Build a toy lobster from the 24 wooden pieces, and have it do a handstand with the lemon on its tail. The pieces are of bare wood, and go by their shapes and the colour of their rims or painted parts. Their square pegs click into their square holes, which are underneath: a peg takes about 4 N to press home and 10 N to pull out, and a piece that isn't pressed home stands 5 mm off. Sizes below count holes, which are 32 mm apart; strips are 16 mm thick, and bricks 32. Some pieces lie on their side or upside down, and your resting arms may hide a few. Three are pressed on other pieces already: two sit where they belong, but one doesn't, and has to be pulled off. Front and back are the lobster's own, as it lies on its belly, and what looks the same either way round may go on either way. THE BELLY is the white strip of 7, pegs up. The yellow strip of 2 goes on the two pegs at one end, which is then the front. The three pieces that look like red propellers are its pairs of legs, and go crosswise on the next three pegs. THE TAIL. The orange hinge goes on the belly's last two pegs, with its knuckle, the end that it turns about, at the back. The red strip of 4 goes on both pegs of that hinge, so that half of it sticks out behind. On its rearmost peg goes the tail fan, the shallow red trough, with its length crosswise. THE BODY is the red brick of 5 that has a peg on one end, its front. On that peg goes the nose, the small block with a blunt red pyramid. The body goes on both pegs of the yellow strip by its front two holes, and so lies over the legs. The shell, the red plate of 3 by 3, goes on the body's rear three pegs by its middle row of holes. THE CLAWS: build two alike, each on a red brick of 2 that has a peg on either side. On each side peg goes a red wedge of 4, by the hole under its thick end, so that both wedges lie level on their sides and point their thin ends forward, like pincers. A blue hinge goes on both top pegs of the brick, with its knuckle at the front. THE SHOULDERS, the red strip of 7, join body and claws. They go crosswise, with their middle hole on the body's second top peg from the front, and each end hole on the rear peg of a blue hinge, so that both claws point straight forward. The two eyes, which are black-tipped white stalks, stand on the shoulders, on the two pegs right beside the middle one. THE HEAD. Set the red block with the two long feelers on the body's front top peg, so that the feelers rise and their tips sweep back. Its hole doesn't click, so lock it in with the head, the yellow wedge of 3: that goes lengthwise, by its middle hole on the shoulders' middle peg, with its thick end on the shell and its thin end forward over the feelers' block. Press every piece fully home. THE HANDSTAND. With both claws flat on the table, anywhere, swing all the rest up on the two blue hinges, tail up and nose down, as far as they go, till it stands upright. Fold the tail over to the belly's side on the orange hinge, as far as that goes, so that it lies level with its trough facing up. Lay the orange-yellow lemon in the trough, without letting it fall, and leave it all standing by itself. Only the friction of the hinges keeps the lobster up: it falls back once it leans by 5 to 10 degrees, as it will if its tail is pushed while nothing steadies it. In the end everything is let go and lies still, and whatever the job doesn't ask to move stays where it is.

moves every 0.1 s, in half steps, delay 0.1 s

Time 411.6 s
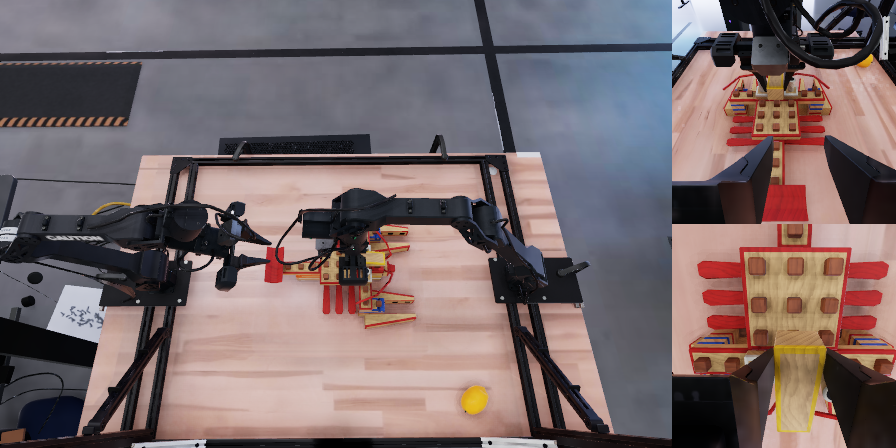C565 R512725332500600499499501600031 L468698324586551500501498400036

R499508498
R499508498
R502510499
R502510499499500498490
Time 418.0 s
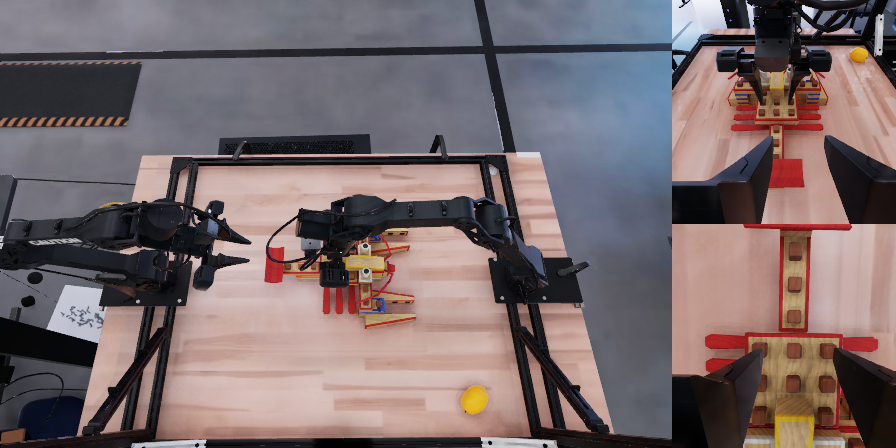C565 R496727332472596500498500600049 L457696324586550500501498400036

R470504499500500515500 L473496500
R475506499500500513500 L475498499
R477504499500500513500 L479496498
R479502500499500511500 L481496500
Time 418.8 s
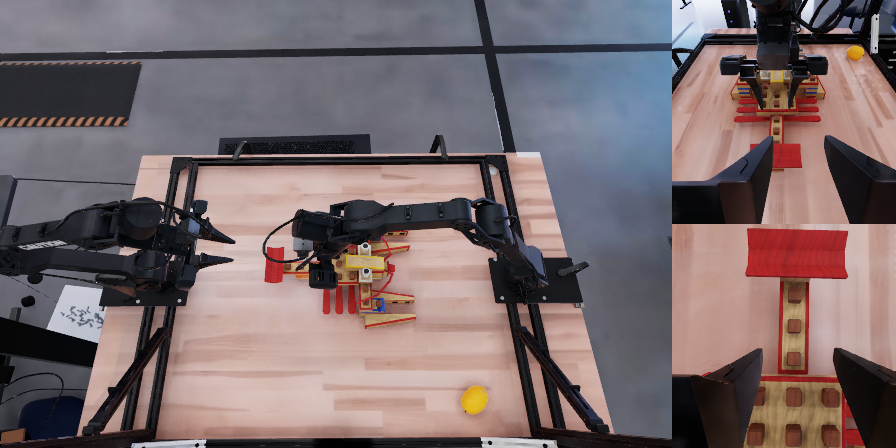C565 R487729332458591499497500600049 L449695324587549500501498400036

R489508499500500506500
R489506499
R489504499499500504500
R489504499
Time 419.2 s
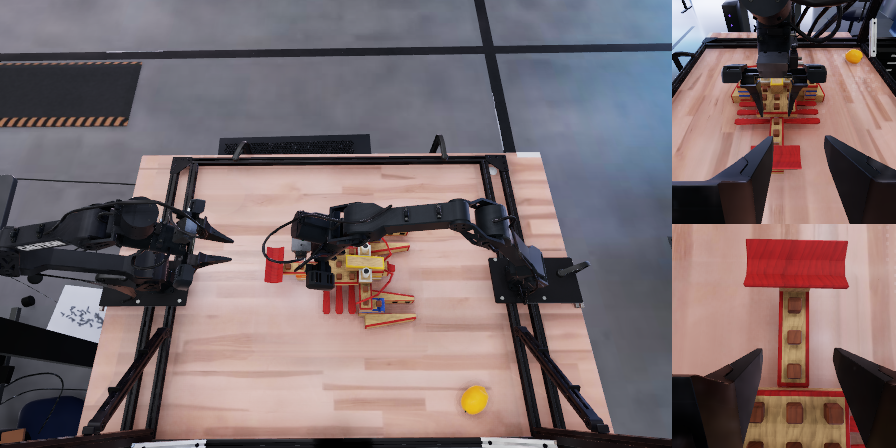C565 R484730332454589499498500600049 L448694324587548500500498400036

R494506500501500504500
R496506499
R496508501
R494508500499500502500
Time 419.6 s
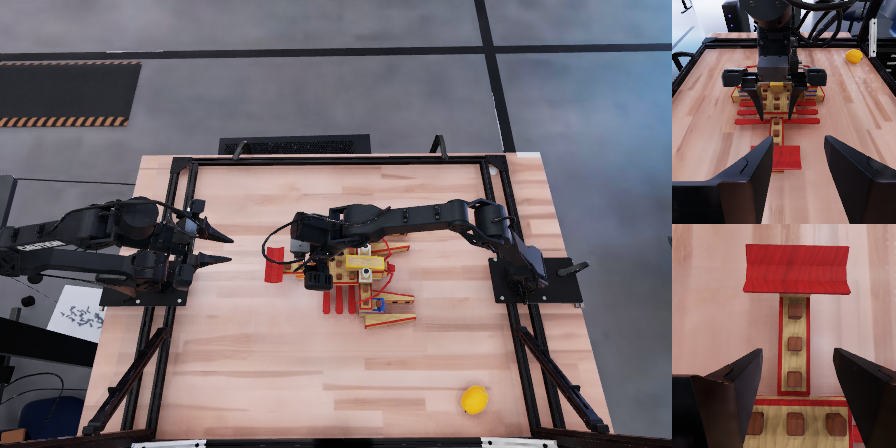C565 R483731332452588499498500600049 L448694324587548500500498400036

R494510500
R494510500
R496510499
R494508500501500502500
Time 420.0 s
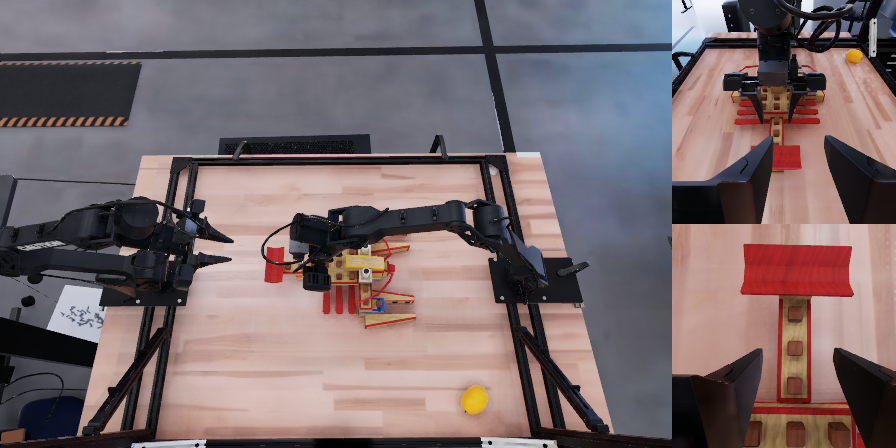C565 R482732332451587499498500600049 L448694324587548500500498400036

R496506501
R498504501
hold
hold
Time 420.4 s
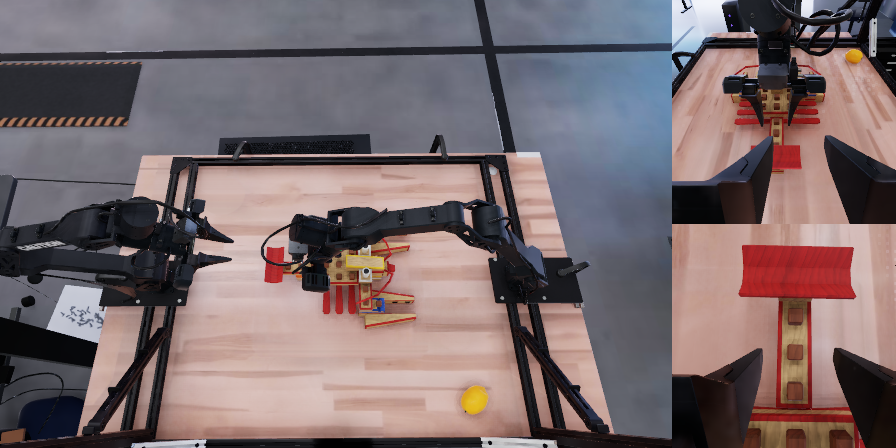C565 R481733332451587499498500600049 L448694324587548500500498400036

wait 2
R496510499
R492514500499500502500
R489518499
R492516500
R492512500
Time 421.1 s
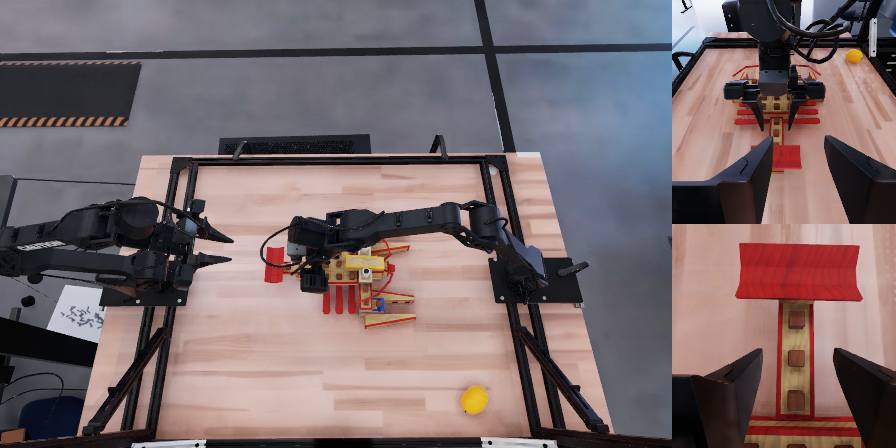C565 R480736332450586499498500600049 L448694324587548500500498400036

R491510499
R492512500499500502500
R494510500
R496510499
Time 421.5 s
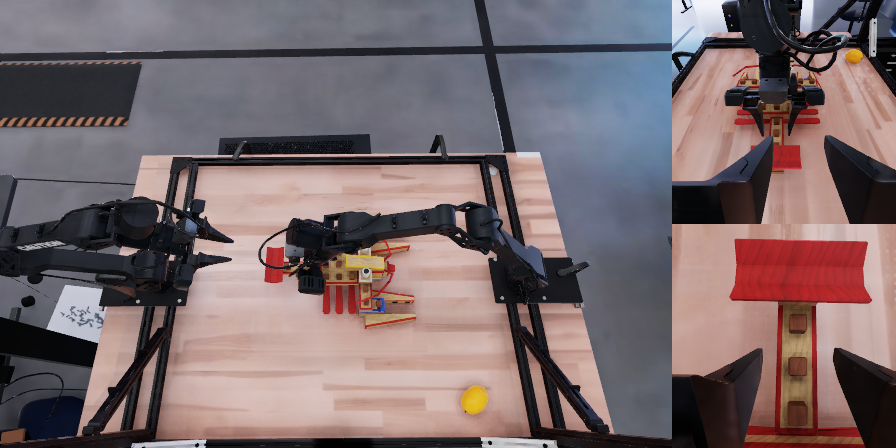C565 R478738332449586499498500600049 L448694324587548500500498400036

R496508499
R494508500
R494508500
R494508500
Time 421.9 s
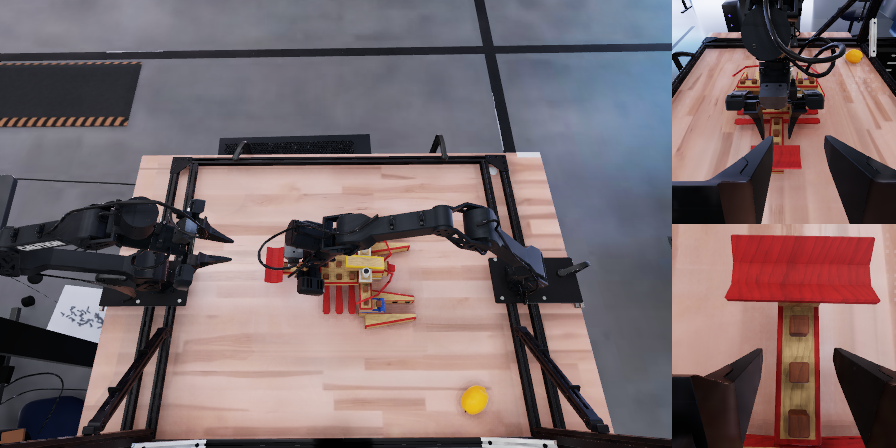C565 R477740332449586499498500600049 L448694324587548500500498400036

R494508500
R496508499
R496508499
R496508501
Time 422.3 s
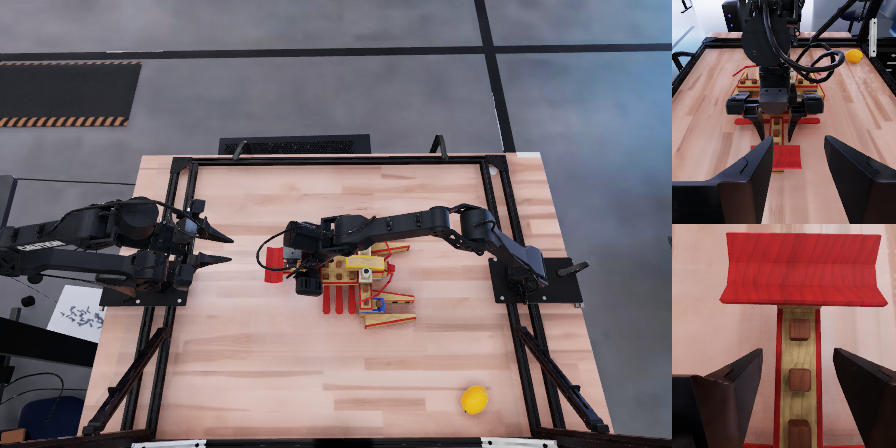C565 R476742332449586499498500600049 L448694324587548500500498400036

R494508500
R496504499
hold
hold
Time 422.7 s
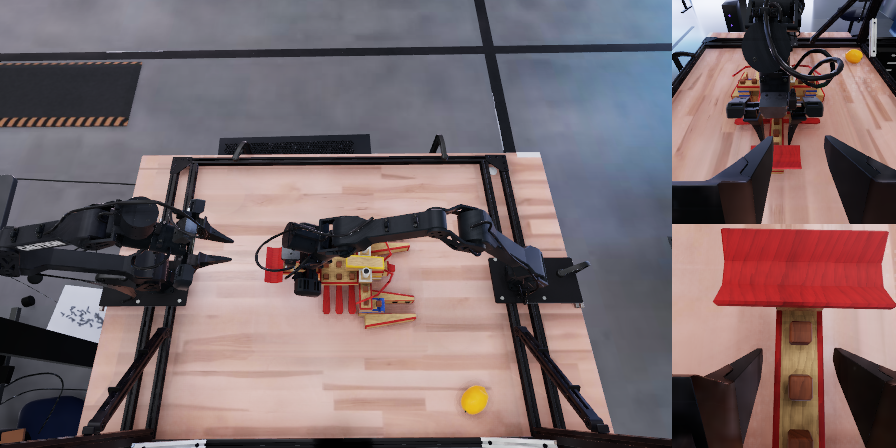C565 R476743332449586499498500600049 L448694324587548500500498400036

R500500500499500502460
R500500500499500502460
R502502499500500500463
R502502499500500500470
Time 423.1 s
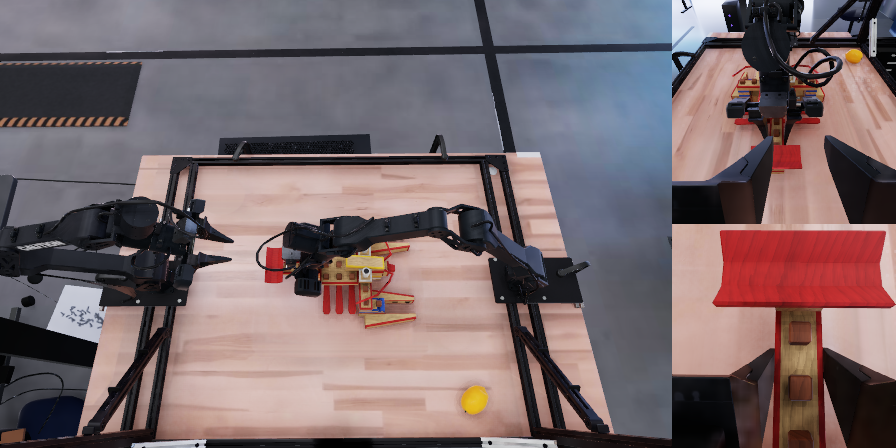C565 R476743332448586498498501600031 L448694324587548500500498400036

R498500501500500500470
R500500500500500500470
hold
hold
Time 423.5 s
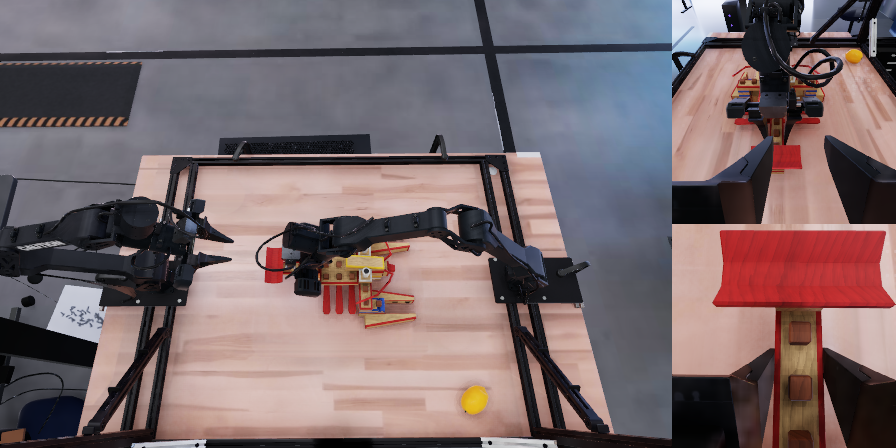C565 R476743332448586498498501600031 L448694324587548500500498400036

hold
hold
R500490500
R500480500
R506434500
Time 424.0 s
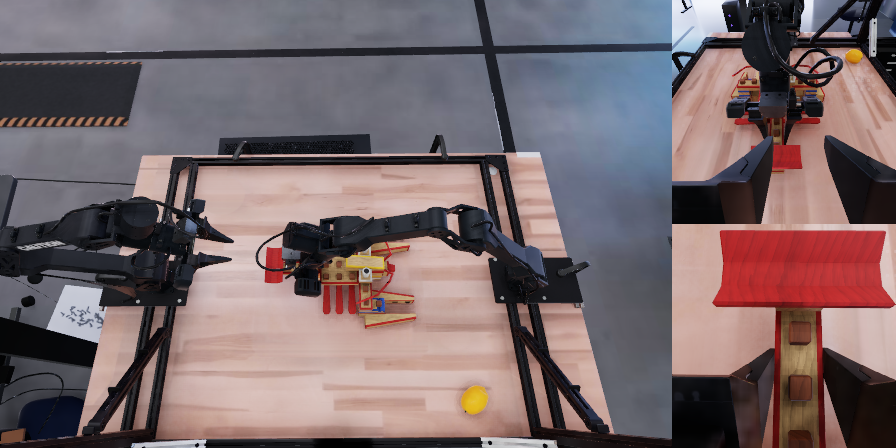C565 R476743332449586498498501600031 L448694324587548500500498400036

R511392501
R525374499500500500490
R535376500
R552386501500500500490
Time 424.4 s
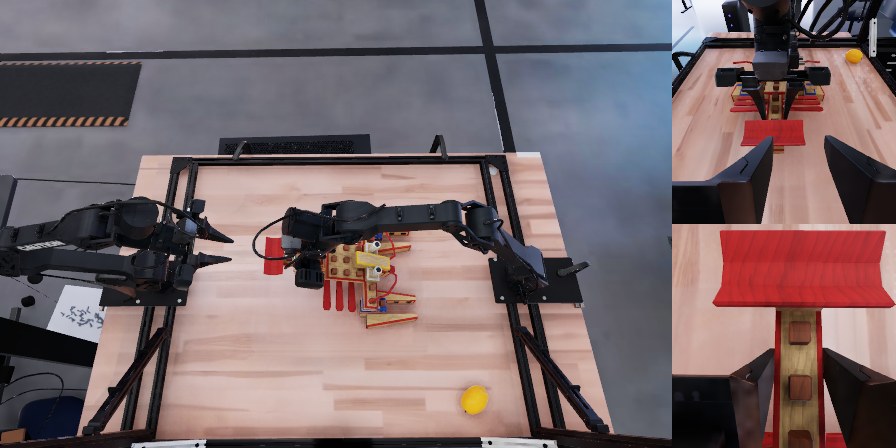C565 R479724332450586498498501600031 L448694324587548500500498400036

R563394500
R575404500499500498490
R585412499
R565442499
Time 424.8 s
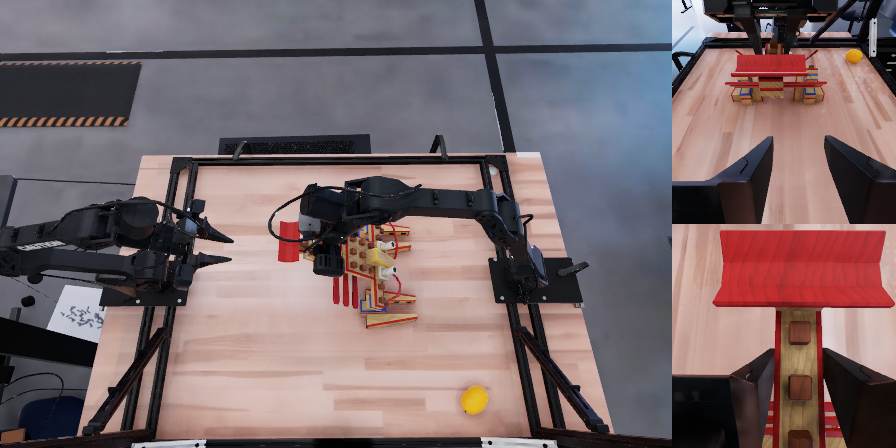C565 R491703332450587498498501600031 L448694324587548500500498400036

R539472499
R525484501
R527484500
R527484498
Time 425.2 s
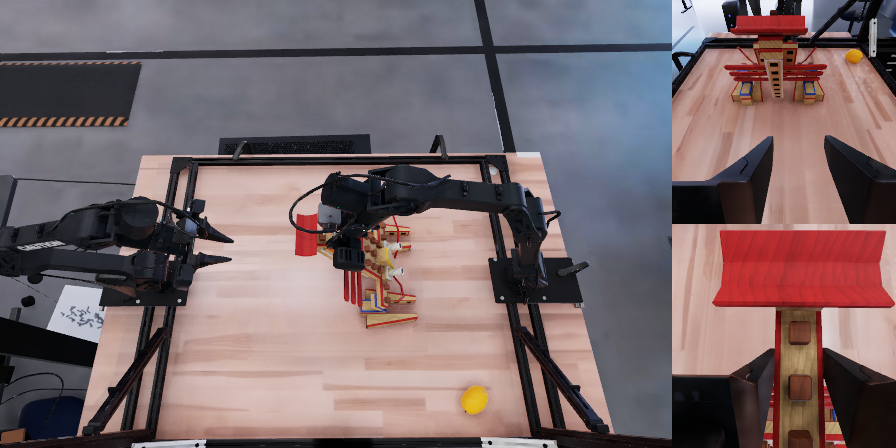C565 R500696332450587498499501600031 L448694324587548500500498400036

R527486498
R527486500501500498490
R527486500
R516490499
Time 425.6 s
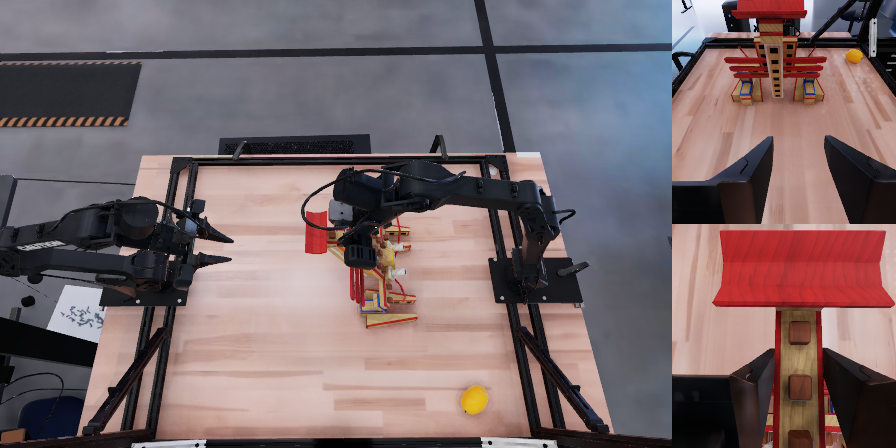C565 R505693332451587499499501600031 L448694324587548500500498400036

R518492499
R525492501
R529490500
R529492500
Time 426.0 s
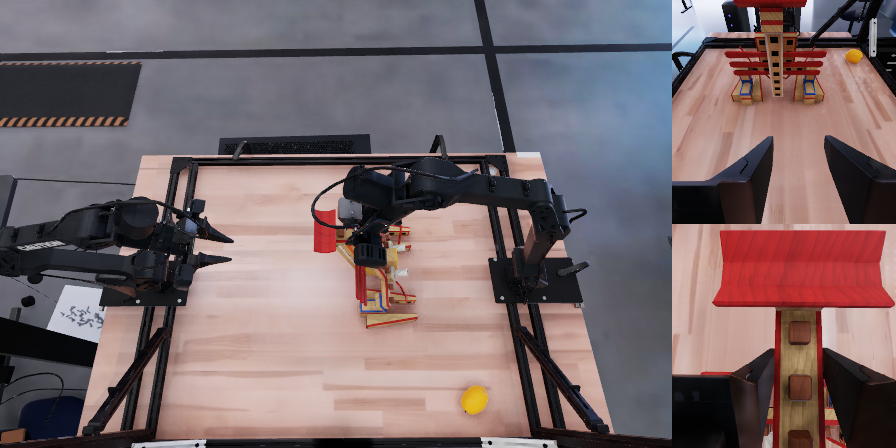C565 R509691332451587499499501600031 L448694324587548500500498400036

R529492500
R527494500
R523496499
R521494500
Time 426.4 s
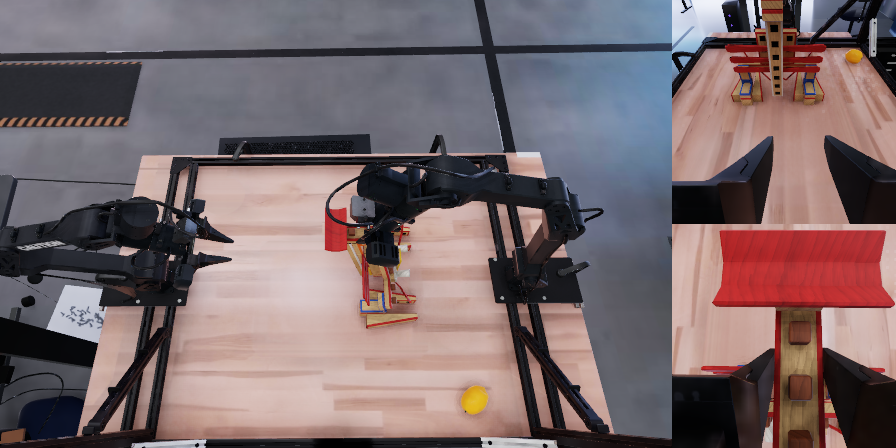C565 R514689332450587499499501600031 L448694324587548500500498400036

R519496500499498498490
R516496499
R515498500
R515498500
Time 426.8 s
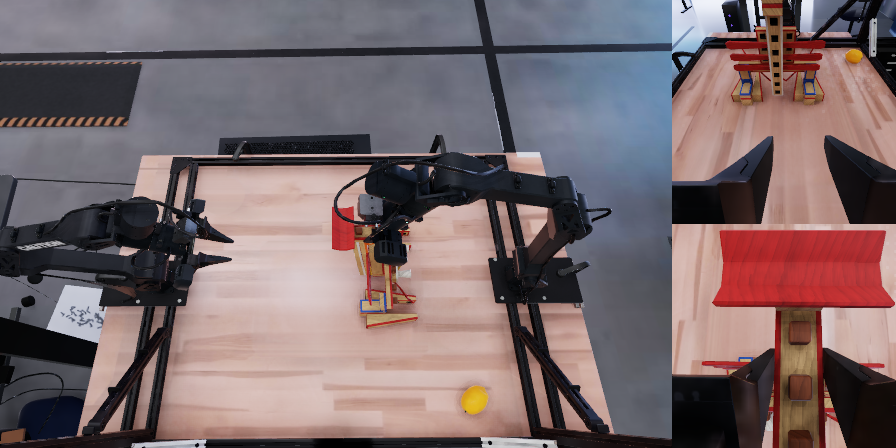C565 R518688332451587498498501600031 L448694324587548500500498400036

R515498500
R513498500
R510500499
R510500499
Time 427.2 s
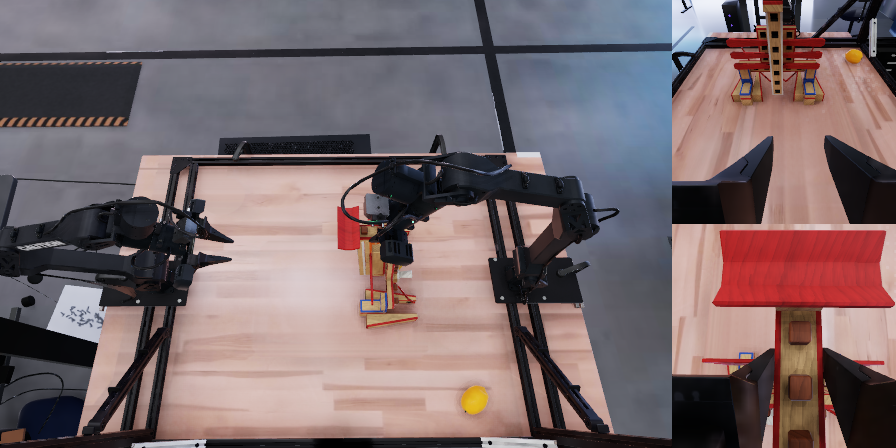C565 R521688332451587498498501600031 L448694324587548500500498400036

R510500499
R510500499
R510500499
R510500499
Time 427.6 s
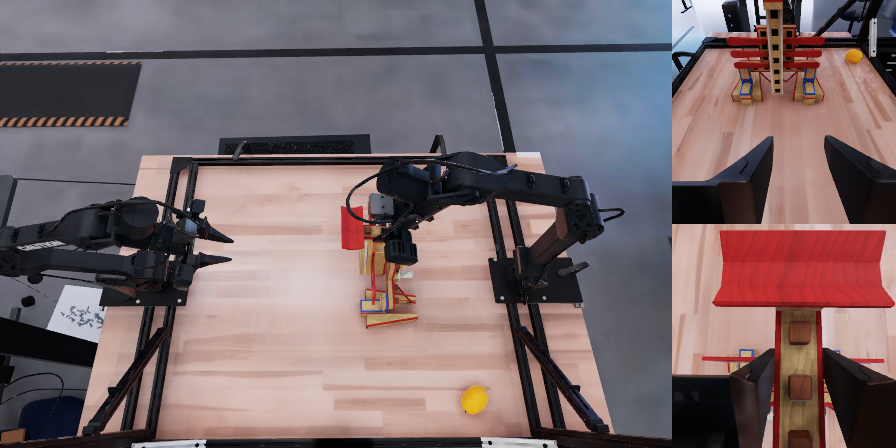C565 R522688332451587498498501600031 L448694324587548500500498400036

R510500499
R508500500
R510500499
R512500498
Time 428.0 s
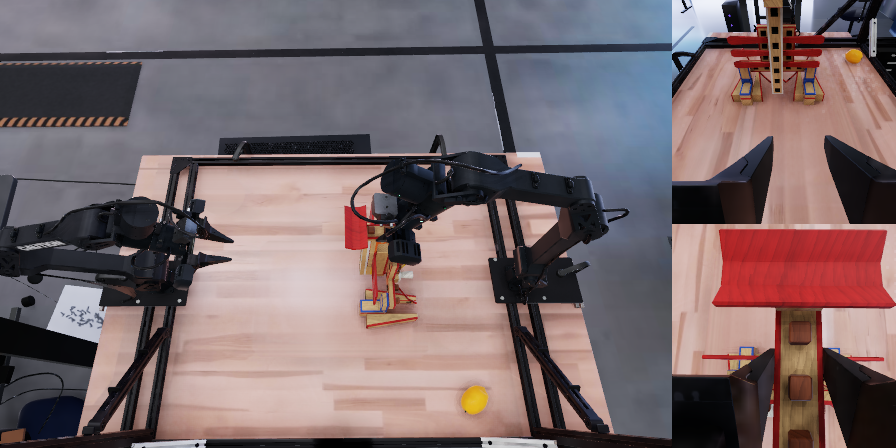C565 R524687332451587498498501600031 L448694324587548500500498400036

R508502500
hold
hold
hold
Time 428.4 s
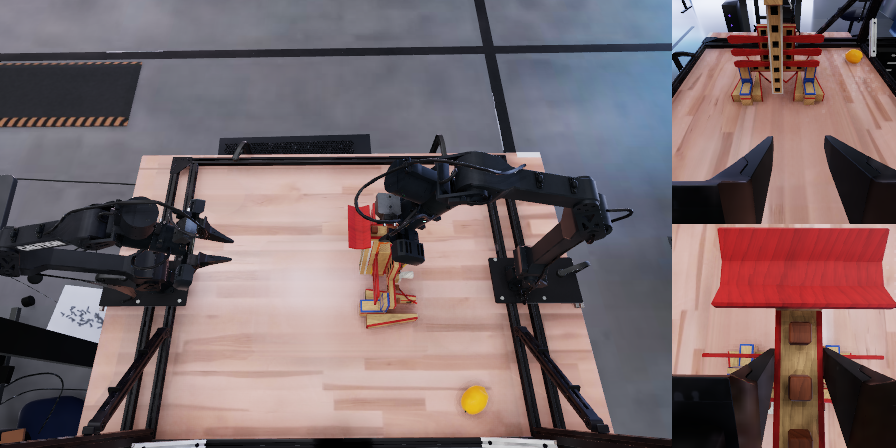C565 R525687332451587498498501600031 L448694324587548500500498400036

hold
R498502499499500496490
R492502500
R494500500
hold
R500502500502500499519
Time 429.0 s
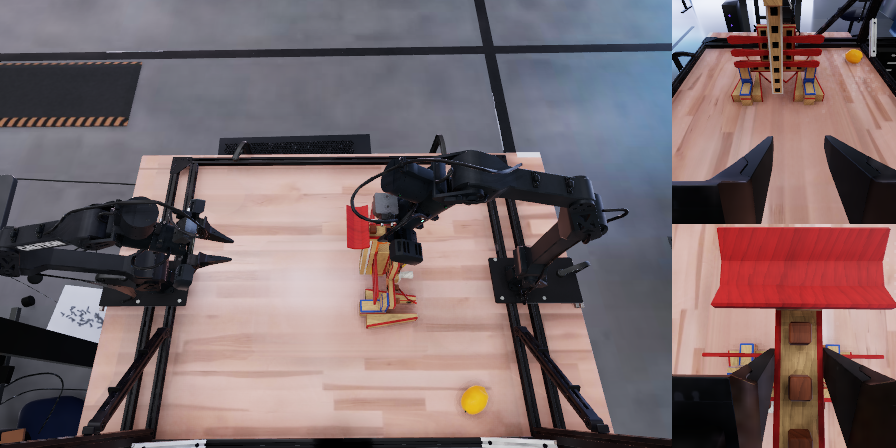C565 R525687332452588498498501600031 L448694324587548500500498400036

R500502500502500499519
R500502500499500498517
hold
hold
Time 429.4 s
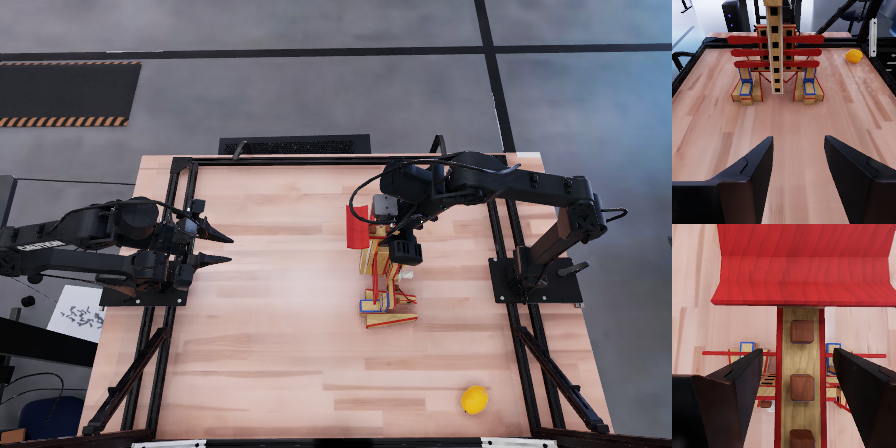C565 R525688332453588498498501600049 L448694324587548500500498400036

hold
hold
R518468499
R536436502
R527450500
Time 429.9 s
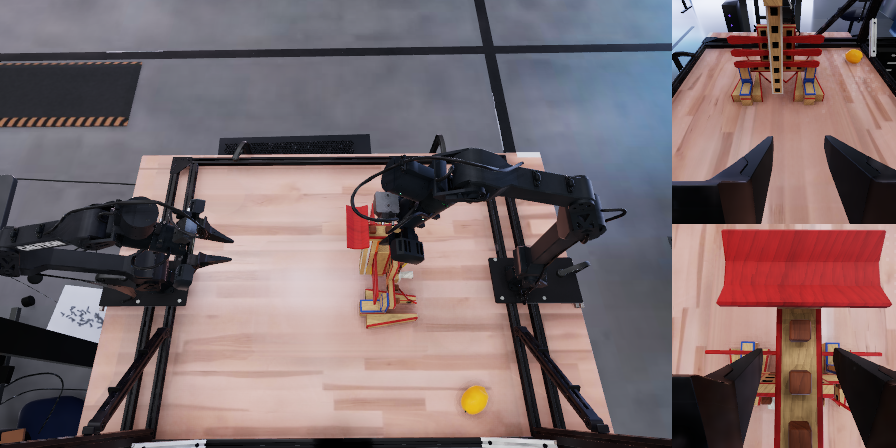C565 R527684332453588498498501600049 L448694324587548500500498400036

R511482501
hold
hold
hold
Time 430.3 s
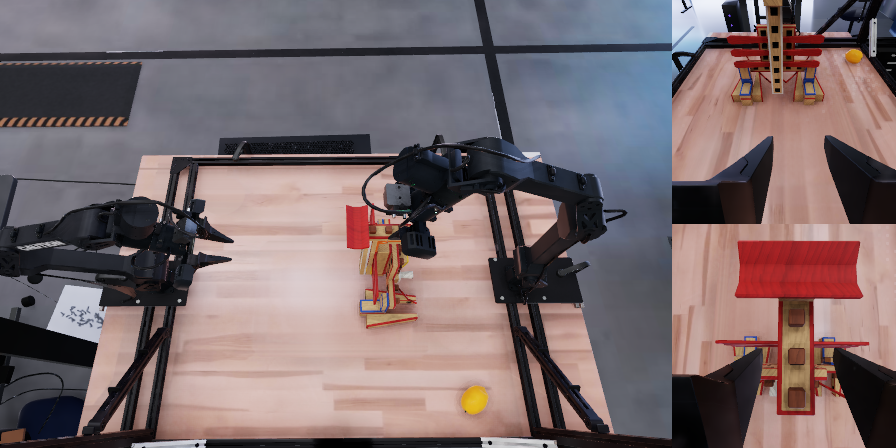C565 R529679332453588498498501600049 L448694324587548500500498400036

R505498490500498500500
R513492479502494499500
R516490476502492499500
R516488478502494499500
R516488478499494498500
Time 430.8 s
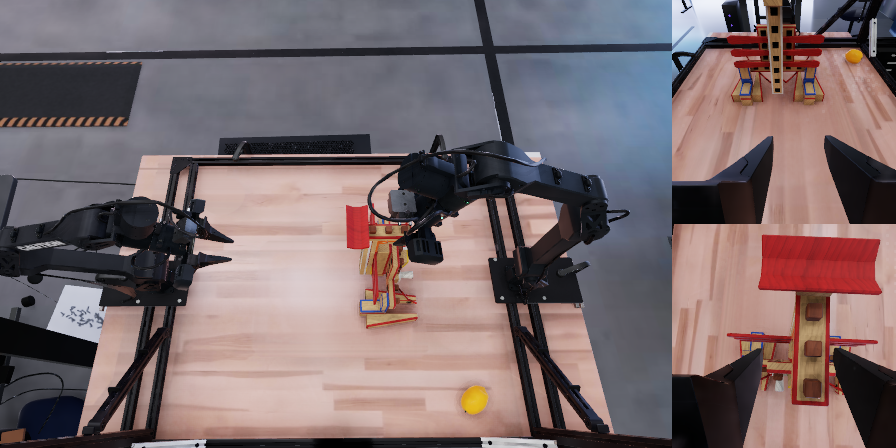C565 R531678328454588497494501600049 L448694324587548500500498400036

R518488478499494498500
R518486478502494499500
R516488476502494499500
R510492486
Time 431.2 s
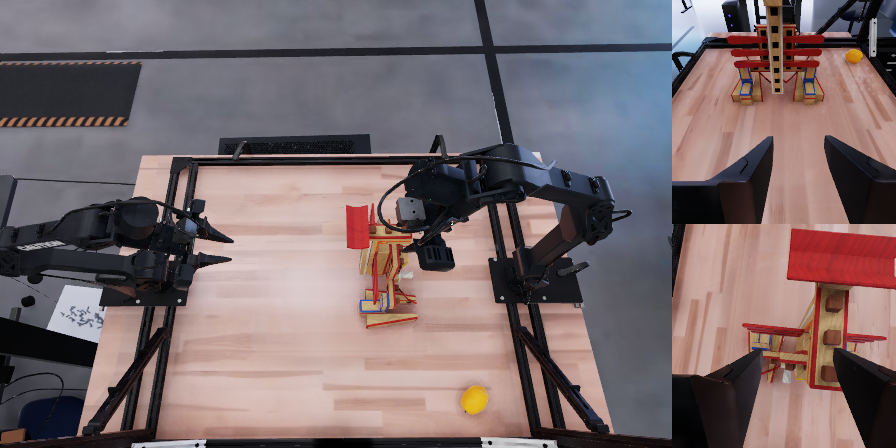C565 R534676324455589495489500599049 L448694324587548500500498400036

R509492487500496500500
R509490481501494502500
R511488476501492502500
R511486476501494502500
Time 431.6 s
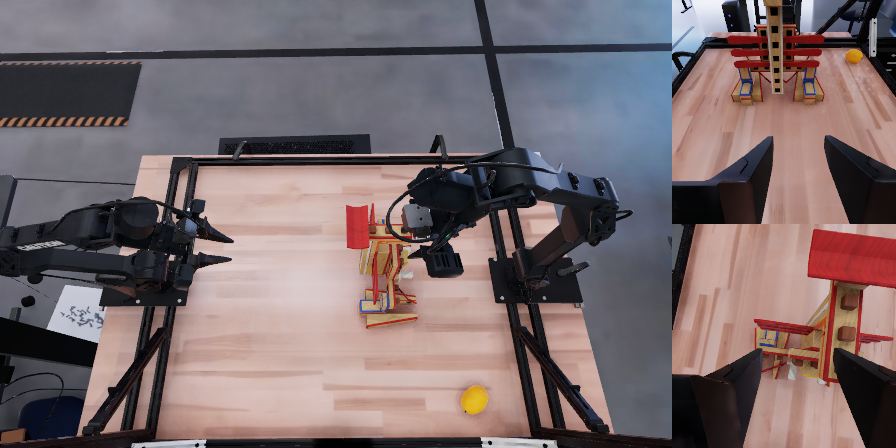C565 R536674320455589493485500599049 L448694324587548500500498400036

R509490483
R509490481501496502500
R506490477499494502500
R507488475499492504500
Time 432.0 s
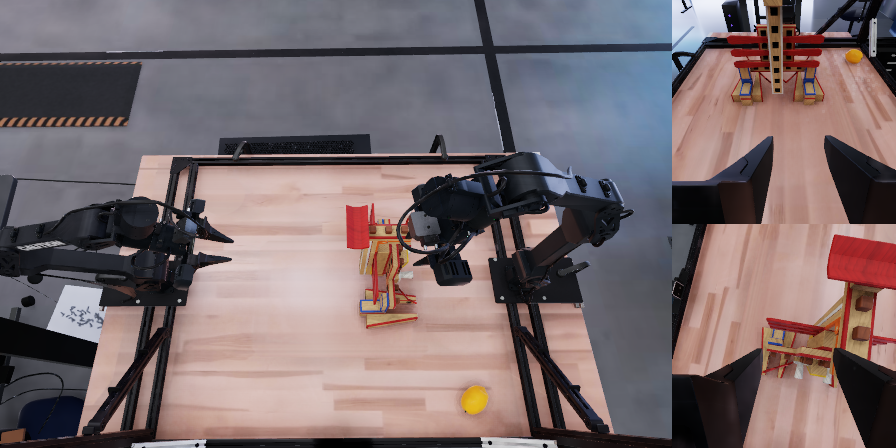C565 R538672316454588492482499598049 L448694324587548500500498400036

R509488474499492504500
R509488474499494504500
R507488475499494504500
R509488474499494504500
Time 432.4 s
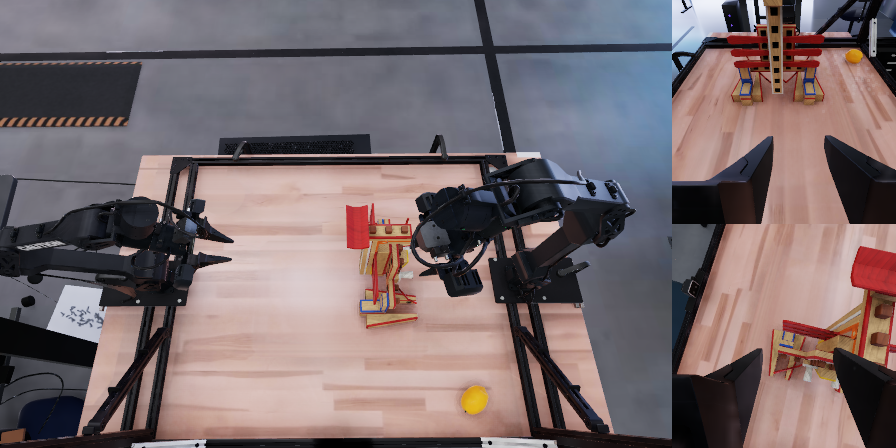C565 R539670310452587489476499597049 L448694324587548500500498400036

R505492482
R507494481501496502500
R510496478500494500500
R513496473500492500500
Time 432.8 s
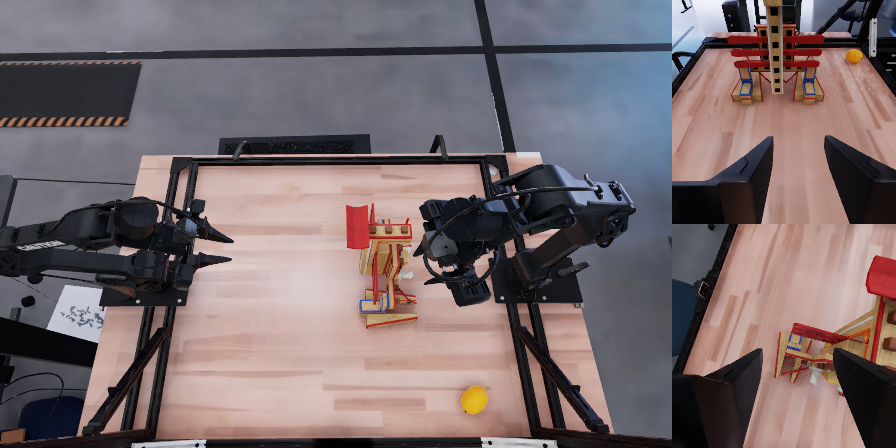C565 R541668306451586487473499596049 L448694324587548500500498400036

R509496481
R511500482500496500500
R513502479500494500500
R516504476500494500500
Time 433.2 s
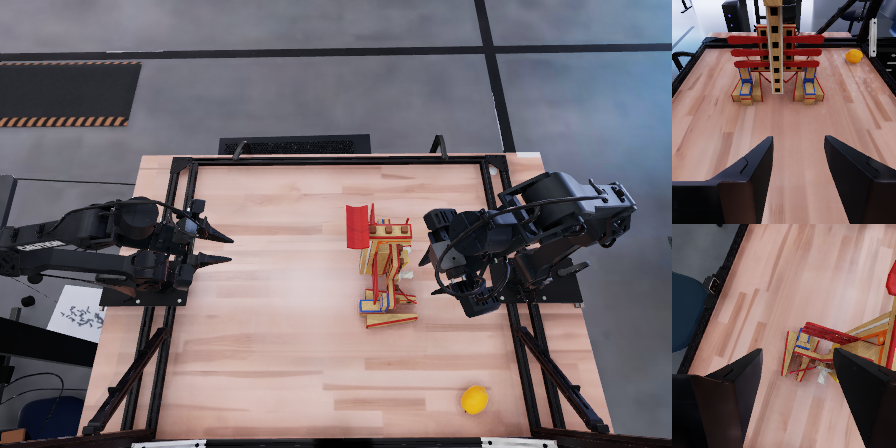C565 R543668301452586485469499595049 L448694324587548500500498400036

R514504477499494498500
R517508480499496498500
R519510482501496498500
R521514481501494496500
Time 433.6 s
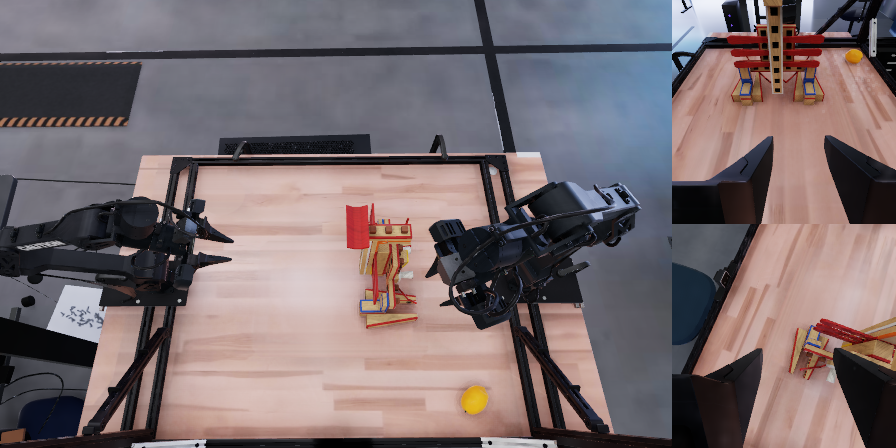C565 R546670296453587483465499594049 L448694324587548500500498400036

R519512482501494496500
R518512484501494496500
R519514486503496495500
R519516488503496495500
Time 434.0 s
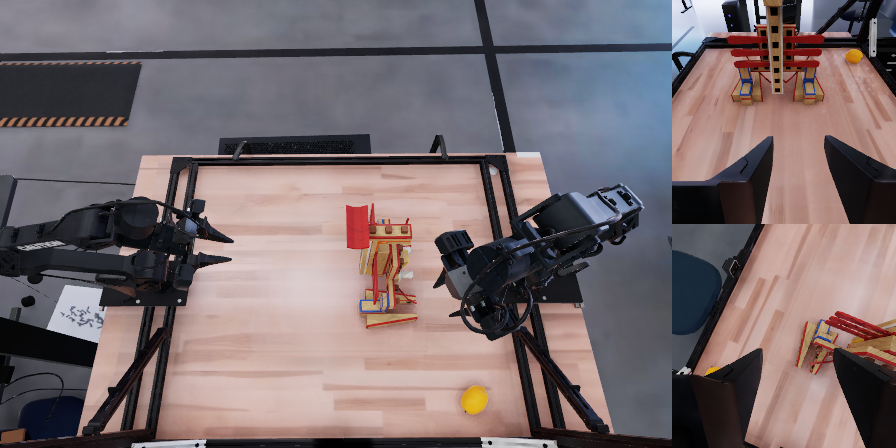C565 R550672293457588482461499592049 L448694324587548500500498400036

R519518488503496495500
R521518487503496495500
R521518487503496495500
R520518490503496495500
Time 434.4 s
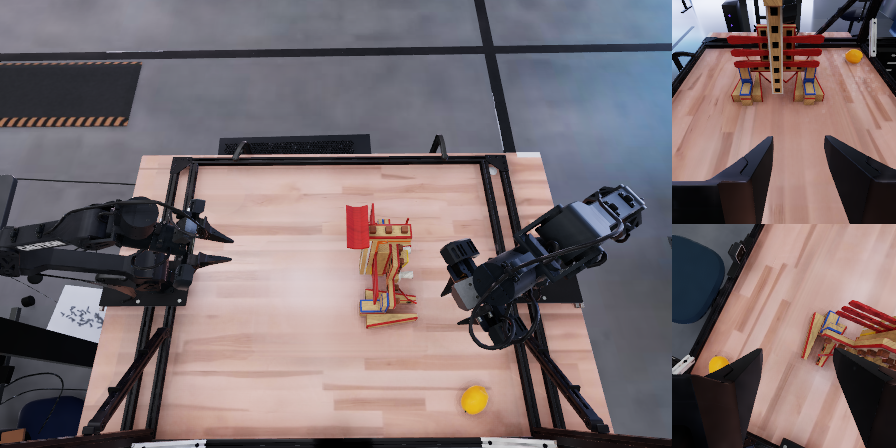C565 R554676290460590482458499591049 L448694324587548500500498400036

R518518490503496495500
R518518490503496495500
R513510494
R509510495501498498500
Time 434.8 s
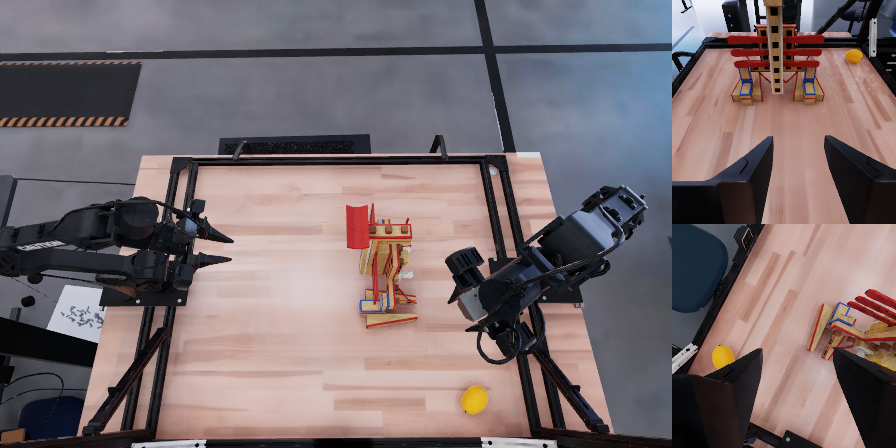C565 R558679288464592483455499589049 L448694324587548500500498400036

R509512495501498498500
R511514495503498495500
R511512495
R509512495501498498500
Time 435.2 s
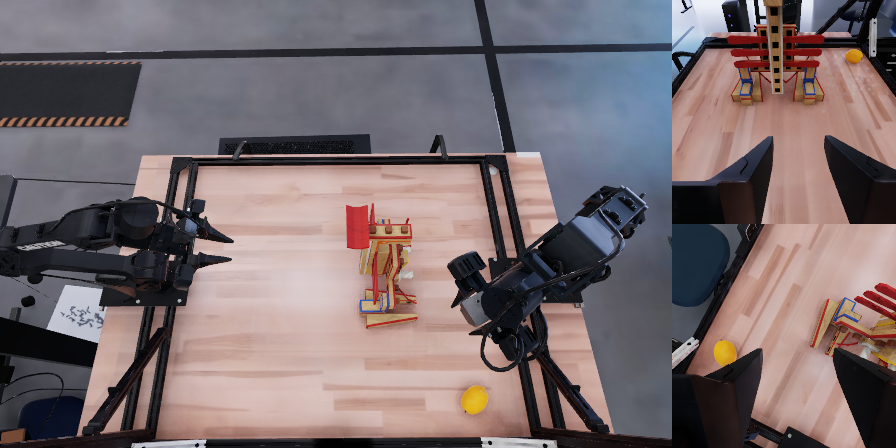C565 R560681287466593483454499589049 L448694324587548500500498400036

R509512495
R507508496502498499500
R507508496
R505506496501498498500
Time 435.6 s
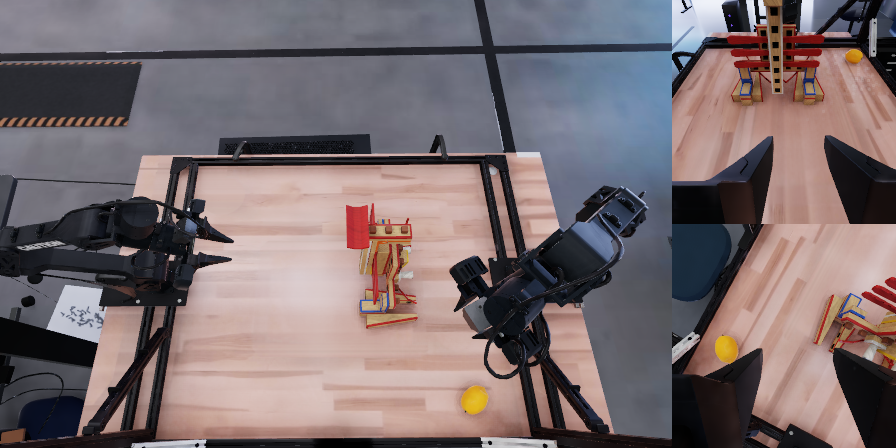C565 R561683286468593484452498588049 L448694324587548500500498400036

R505506496
R505506496
R506508498
R504504499500498500500
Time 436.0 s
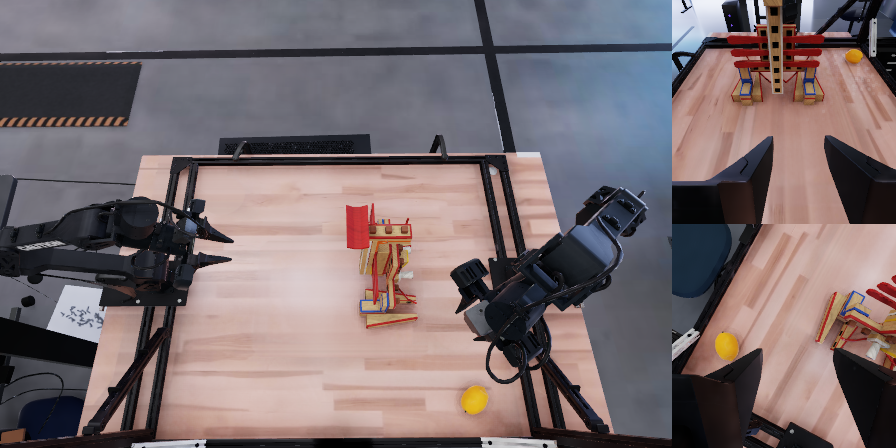C565 R562685285469594484451498587049 L448694324587548500500498400036

R504506499499498498522
R505506496501498498522
R505508496502500499514
R505506496
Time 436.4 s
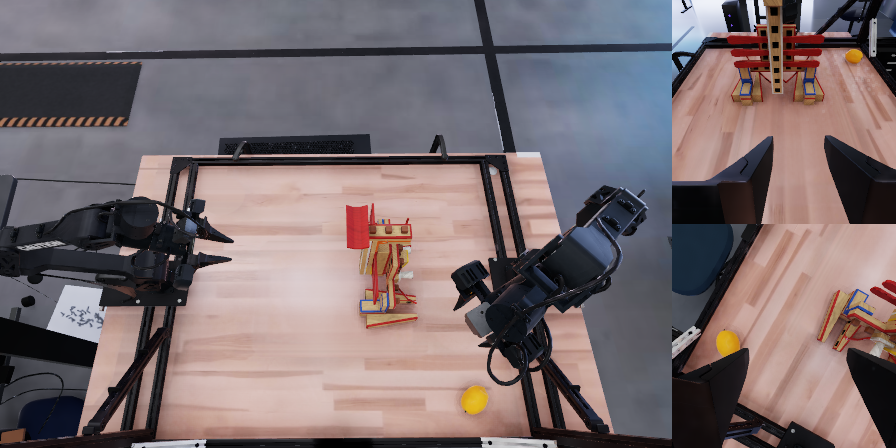C565 R563686284470594484450499587069 L448694324587548500500498400036

R503508497500498500500
R503504497
hold
hold
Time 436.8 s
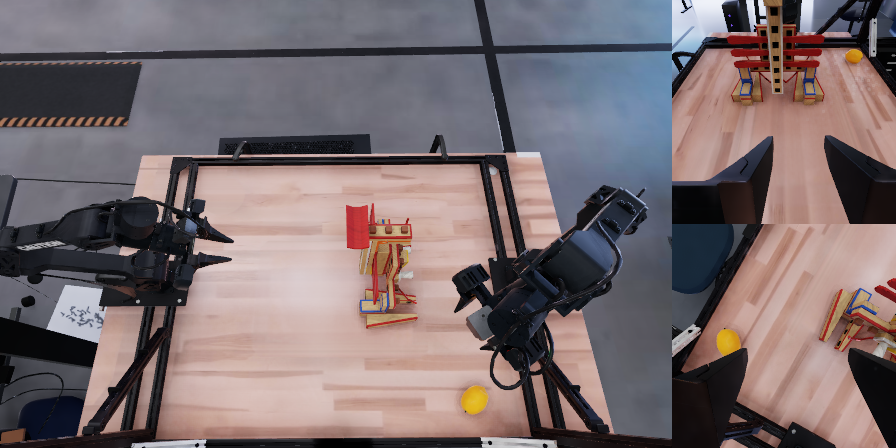C565 R564687284470594484450498586071 L448694324587548500500498400036

hold
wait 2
R498510492
R496530474501496498500
R499558450501490496500
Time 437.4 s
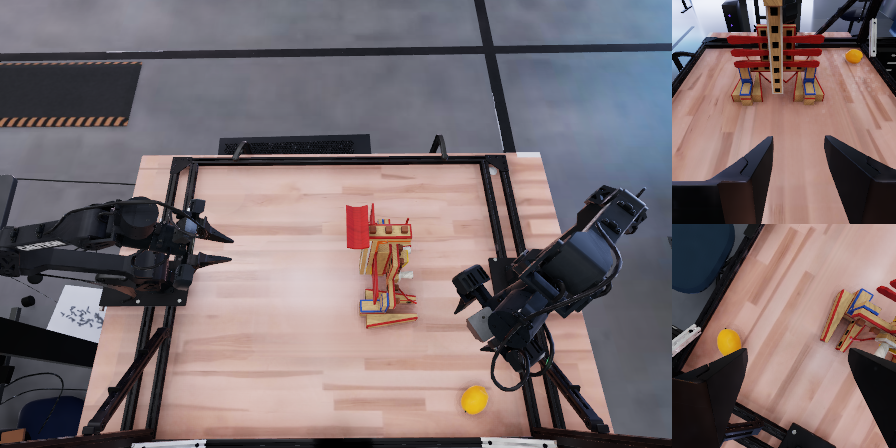C565 R564688282470594484449498586071 L448694324587548500500498400036

R508586429502486493500
R518610415502482493500
R533626415503480495500
R548634423503480495500
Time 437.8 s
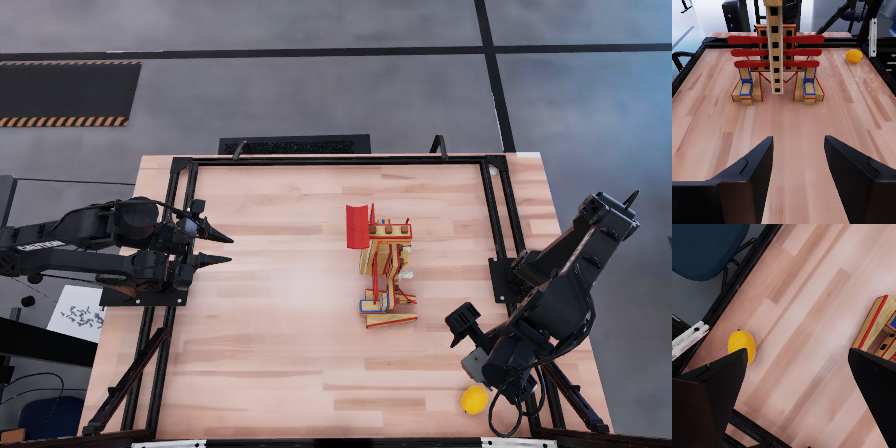C565 R567707269475595483440499580071 L448694324587548500500498400036

R559632438503482495500
R565622453503484495500
R564608470503484495500
R550582485501488496500
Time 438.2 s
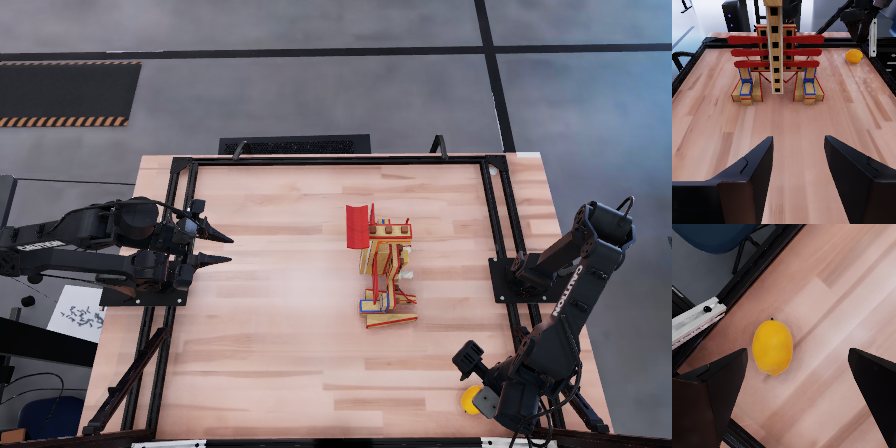C565 R579732257481596482431500572071 L448694324587548500500498400036

R531548493501494498500
R511518497
R502504499
hold
